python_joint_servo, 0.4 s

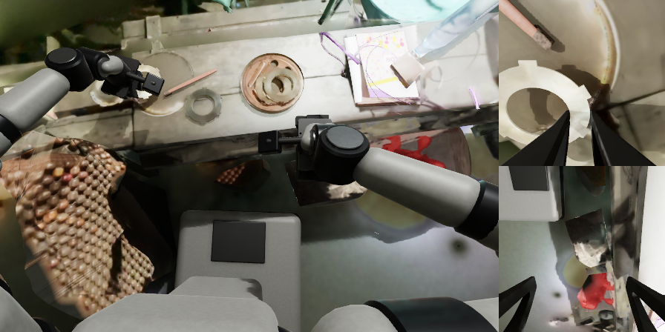R joints -54 72 -75 -141 -7 57 -57, 297 -184 137, -1 1 -100, 100 -1 -1, 89. L joints -46 47 -56 -79 -23 6 -66, 497 263 42, 2 0 -100, -96 28 -1, 20. Camera 145 -76 744, 20 3 -98, 1 -100 -3
right.servo_j([-0.935, 1.263, -1.315, -2.463, -0.123, 1.002, -0.997])
right.gripper.move(0.089)
left.servo_j([-0.794, 0.819, -0.975, -1.383, -0.398, 0.097, -1.156])
left.gripper.move(0.020)

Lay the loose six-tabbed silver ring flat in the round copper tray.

left.servo_j([-0.804, 0.824, -0.978, -1.389, -0.390, 0.109, -1.168])
left.gripper.move(0.000)
